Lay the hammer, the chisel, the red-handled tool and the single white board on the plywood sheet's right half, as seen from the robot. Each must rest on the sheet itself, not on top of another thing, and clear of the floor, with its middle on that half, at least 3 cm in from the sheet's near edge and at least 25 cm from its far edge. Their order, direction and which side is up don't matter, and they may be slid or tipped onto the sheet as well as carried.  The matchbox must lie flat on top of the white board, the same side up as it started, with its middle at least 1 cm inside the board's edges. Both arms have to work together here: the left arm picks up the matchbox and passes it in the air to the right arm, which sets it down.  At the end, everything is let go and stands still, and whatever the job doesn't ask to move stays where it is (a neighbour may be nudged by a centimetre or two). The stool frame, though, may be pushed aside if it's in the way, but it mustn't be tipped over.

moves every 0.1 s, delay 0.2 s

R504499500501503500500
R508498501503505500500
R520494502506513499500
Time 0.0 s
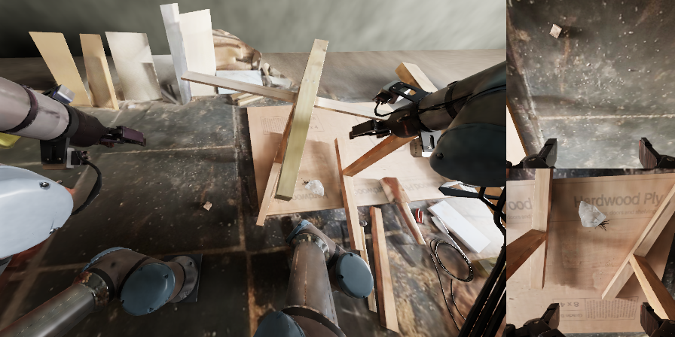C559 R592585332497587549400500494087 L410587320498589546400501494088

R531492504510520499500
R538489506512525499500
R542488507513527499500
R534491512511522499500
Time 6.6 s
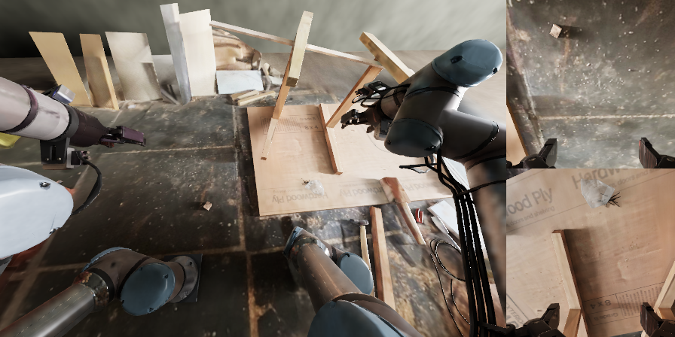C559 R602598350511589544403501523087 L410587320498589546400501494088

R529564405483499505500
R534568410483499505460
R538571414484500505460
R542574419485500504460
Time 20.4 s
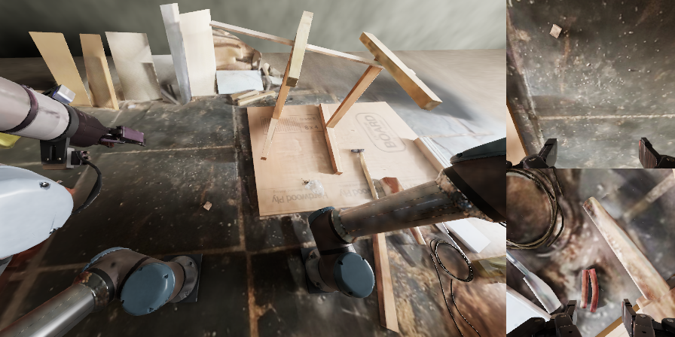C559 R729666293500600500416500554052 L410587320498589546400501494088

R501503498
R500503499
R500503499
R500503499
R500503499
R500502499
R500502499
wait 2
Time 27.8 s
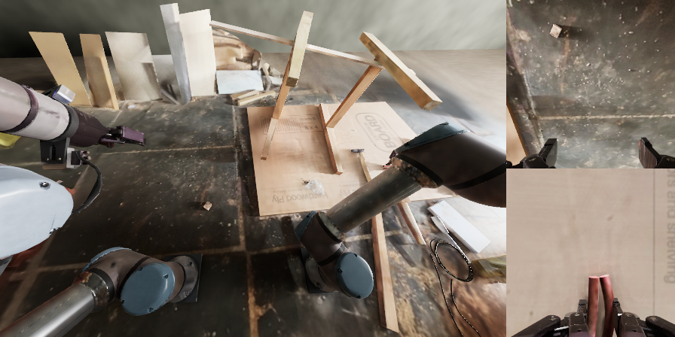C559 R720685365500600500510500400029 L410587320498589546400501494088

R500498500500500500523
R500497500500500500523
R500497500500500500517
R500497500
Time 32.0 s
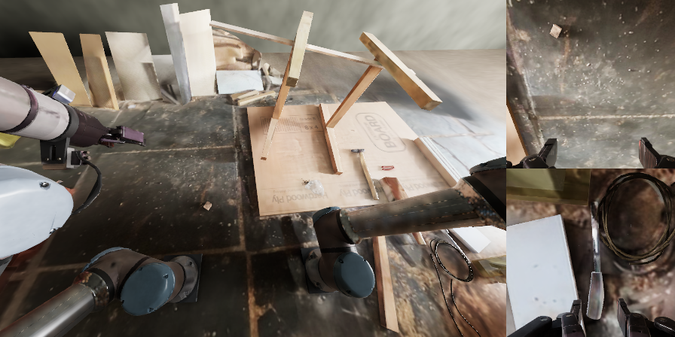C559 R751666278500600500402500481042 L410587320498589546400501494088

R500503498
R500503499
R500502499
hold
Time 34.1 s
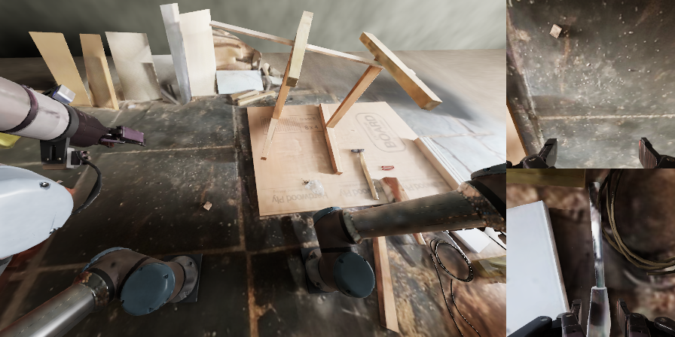C559 R751688277500600500402500482042 L410587320498589546400501494088

R499505500500501500460
R499503500500501500460
R499502500
R499502500500500500473
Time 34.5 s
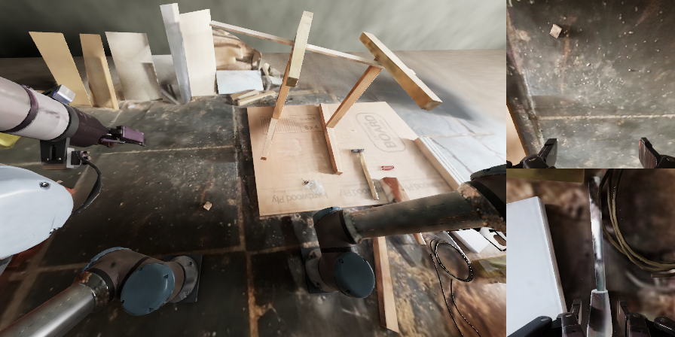C559 R751691277500600500402500482035 L410587320498589546400501494088

R499501500500500500475
R499501500500500500475
R499501500500500500475
hold
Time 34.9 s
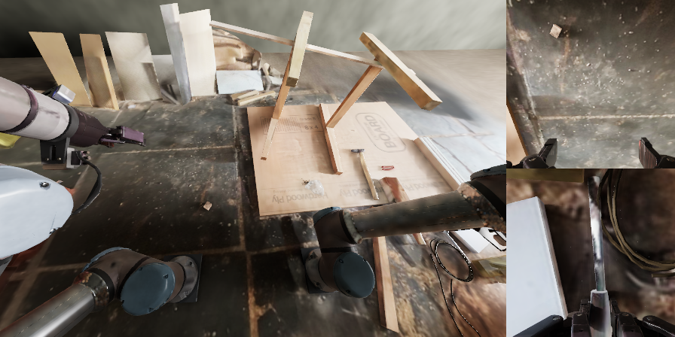C559 R751691277500600500402500482025 L410587320498589546400501494088

R499501500
R498501500
R498501500
R498501500
R498501500
R498501500
R498501500
R498501500
R498501500
R498501500
R498501500
R498501500
R498501500
R498501500
R498501500
R498501500
R498498504502500501490
R497494508504500501490
R495485521509500502490
R493476532514500503490
R492466546515500502490
R492460556515500502490
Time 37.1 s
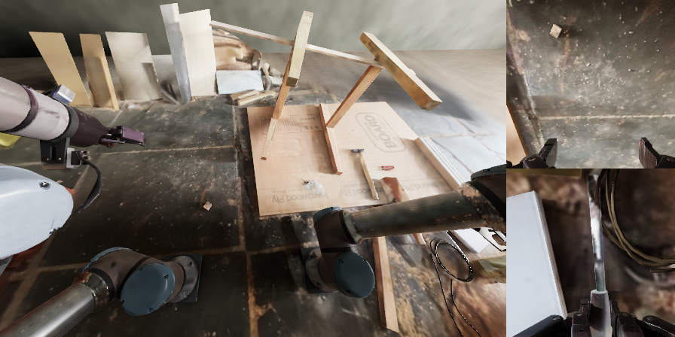C559 R750690279499600503402499483025 L410587320498589546400501494088

R491451553512500501490
R491443549509499501490
R490441547505495500490
R488442548502491499490
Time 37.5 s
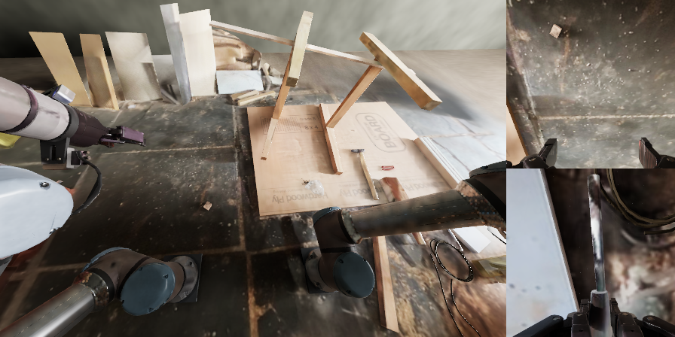C559 R748682290497599515402499483025 L410587320498589546400501494088

R482453562500481498490
R477463576498472496490
R473475590497464495490
R470484598496458495490
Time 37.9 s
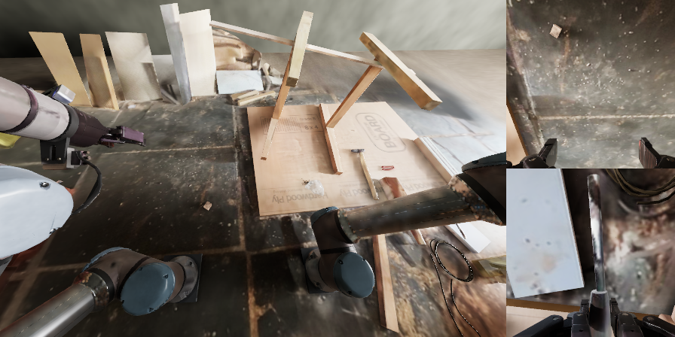C559 R745670302495598518403500476025 L410587320498589546400501494088

R468490604496455494490
R466496606495453495490
R466498607495452494490
R466499608495452494490
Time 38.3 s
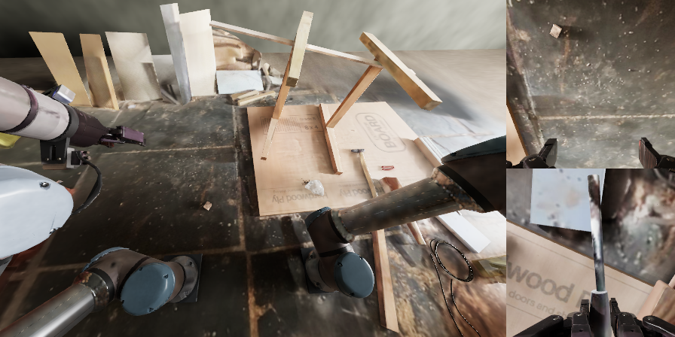C559 R738665325495599513416503446025 L410587320498589546400501494088

R466499608495452494490
R466499609495452495490
R465500608495452495490
R465502608495452495490
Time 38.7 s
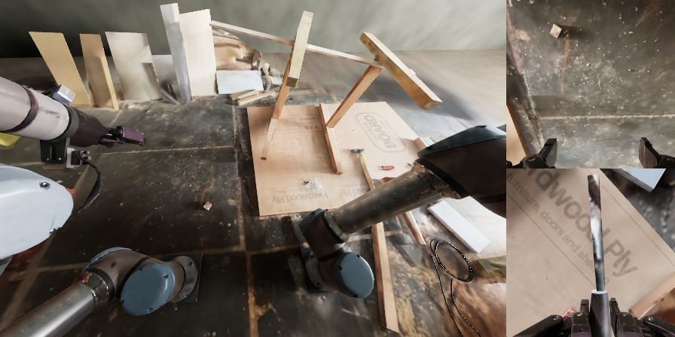C559 R730665350495600507443503418025 L410587320498589546400501494088

R468510599496456495490
R471517589496460495490
R478530567497470496490
R485541547498479497490
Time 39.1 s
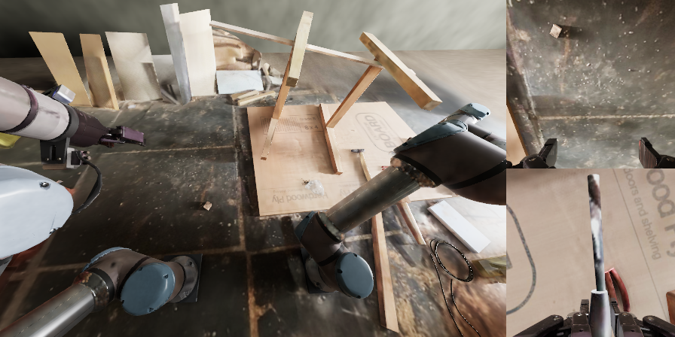C559 R722665375497600502479501402025 L410587320498589546400501494088

R490549528499488499490
R495553516500493499490
R497546508500496500490
R498539504
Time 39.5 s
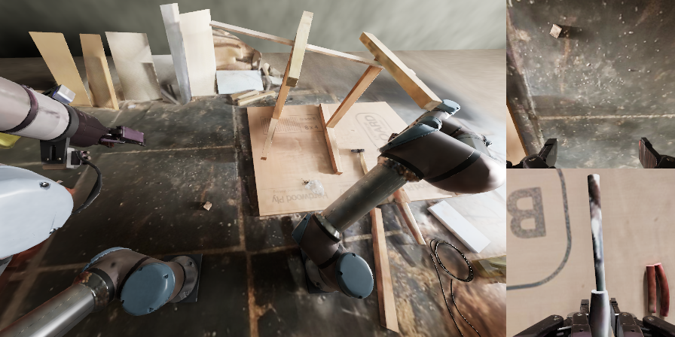C559 R718674388500600500499500400025 L410587320498589546400501494088

R499526502
R499516501
R499507501500500500519
R499501501500500500519
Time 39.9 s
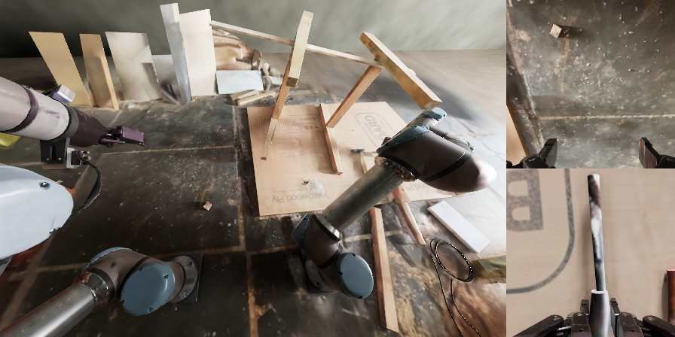C559 R718683390500600500501500400025 L410587320498589546400501494088

R499499501500500500519
R499499501500500500519
R499499501500500500513
hold
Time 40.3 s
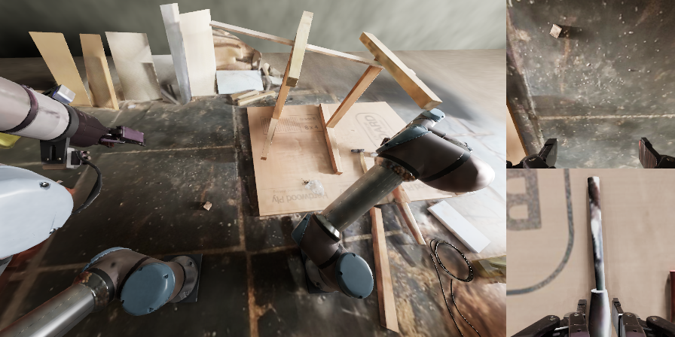C559 R718685390500600500501500400037 L410587320498589546400501494088

hold
hold
hold
hold
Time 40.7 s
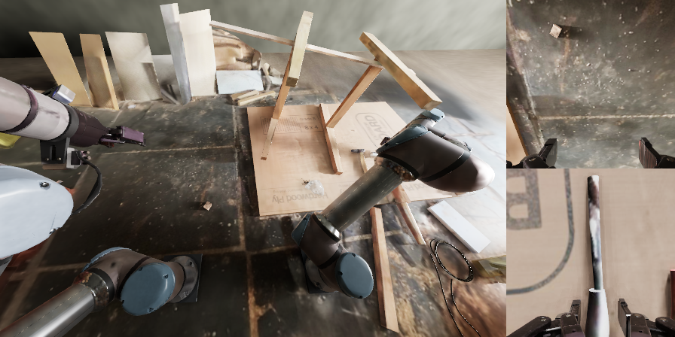C559 R717685390500600500501500400044 L410587320498589546400501494088

hold
R500494500
R500488499
R500471499
R501454499
R504438491
R508428483501500499500
R517436462502499498540
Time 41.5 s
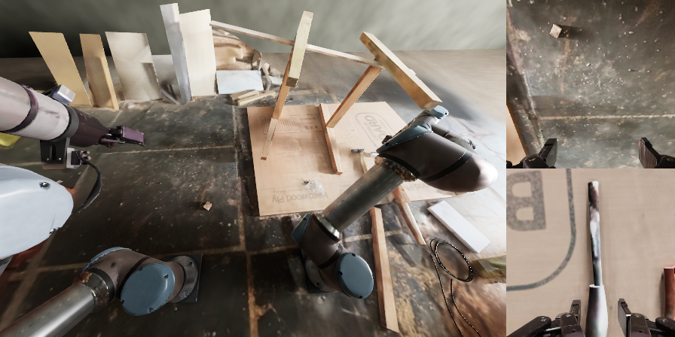C559 R717679390499600500501500400044 L410587320498589546400501494088

R525446444503499497540
R533467424504499496540
R538485409504499496540
R542498400505499495529
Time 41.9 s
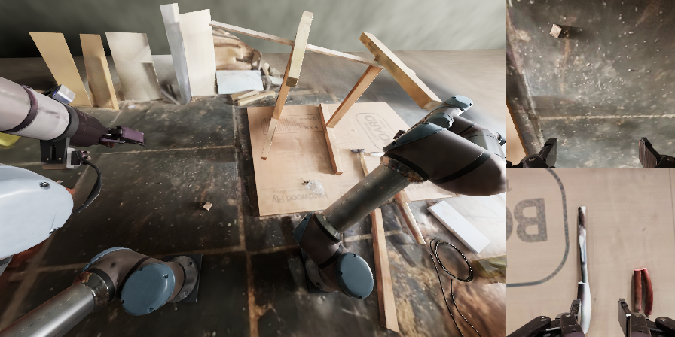C559 R721664383501600501502501400051 L410587320498589546400501494088

R544505394505498495513
R545509392505498495500
R545511391505498495500
R545512390505498495500
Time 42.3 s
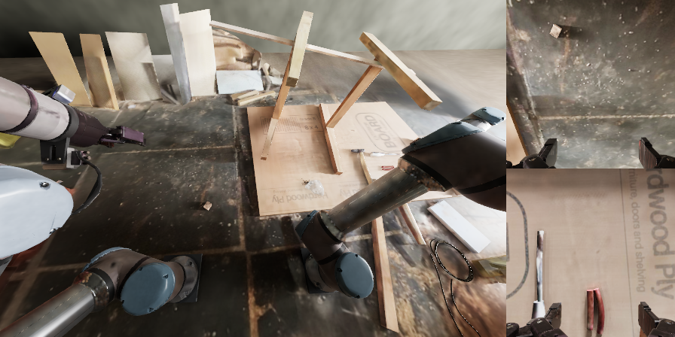C559 R731662360504600505503505400085 L410587320498589546400501494088

R545512390505499495500
R546512390505499495500
R546512390505499495500
R546512390506499495500
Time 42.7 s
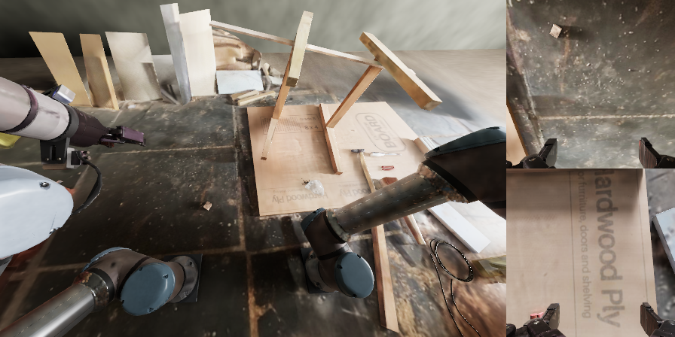C559 R742665335508599509505509401087 L410587320498589546400501494088

R546512389506498495500
R545512389506498495500
R545512389505498495500
R545512391505498495500
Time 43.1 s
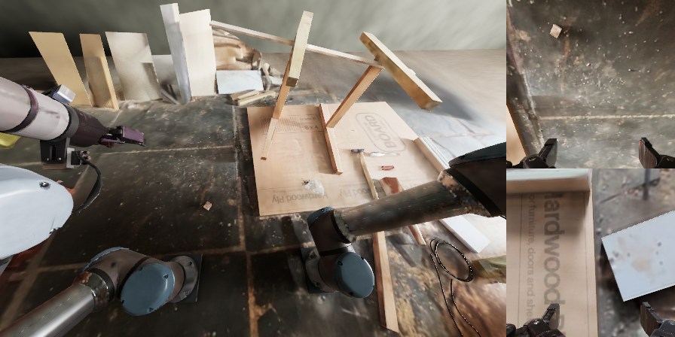C559 R754668309512598514506513401087 L410587320498589546400501494088

R544513392505499495500
R539514403504499496500
R535512414504499496500
R528509432503499497500
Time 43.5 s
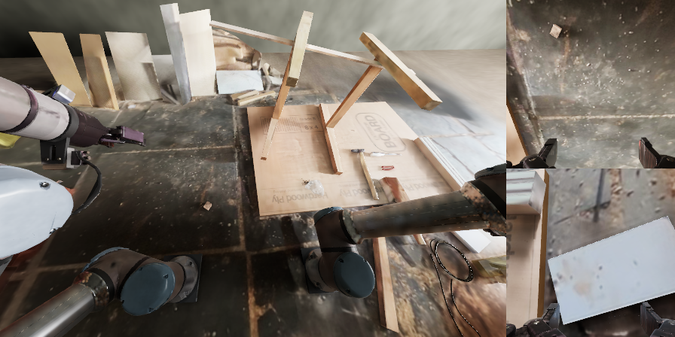C559 R765670283516597519508518402087 L410587320498589546400501494088

R522507447503499498500
R515505464
R509504478
R504503487
